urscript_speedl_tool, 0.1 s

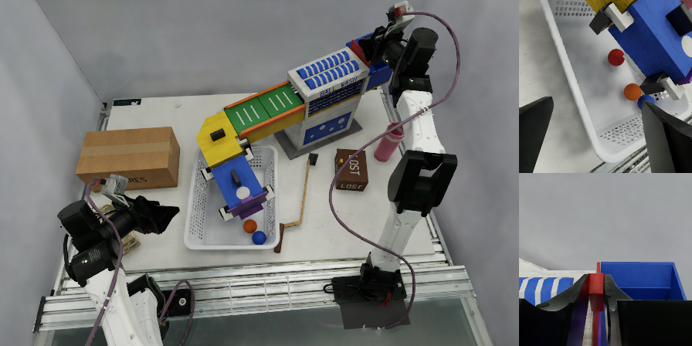R 296 563 773, -44 -3 90, 90 -7 44, 14. L -256 718 327, 55 26 80, 79 -48 -39, 83. Camera 932, -1 86 51, 100 1 0

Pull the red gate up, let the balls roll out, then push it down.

speedl(in_tool([-0.015, 0.001, 0.001, 0.01, 0.03, -0.03]), a=5) # right
rq_move(232) # right
speedl(in_tool([0.000, 0.000, 0.000, 0.00, 0.00, 0.00]), a=5) # left
rq_move(0) # left
